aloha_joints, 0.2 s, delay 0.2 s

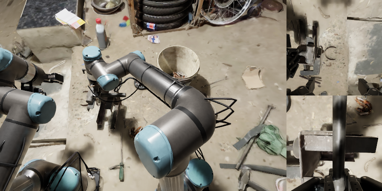R joints 122 -75 92 -112 -84 -52, 429 175 218, 2 14 -99, -100 10 0, 25. L joints 71 -125 113 -102 -82 -16, 376 337 411, 44 1 -90, 0 100 1, 88. Camera -120 -47 1004, 56 -2 -83, -7 -100 -2
[1.244, -2.189, 1.964, -1.786, -1.424, -0.280, 1.00, 2.121, -1.315, 1.607, -1.947, -1.464, -0.910, 0.28]

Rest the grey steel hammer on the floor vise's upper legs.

[1.244, -2.189, 1.964, -1.786, -1.424, -0.280, 1.00, 2.120, -1.313, 1.615, -1.957, -1.464, -0.911, 0.00]
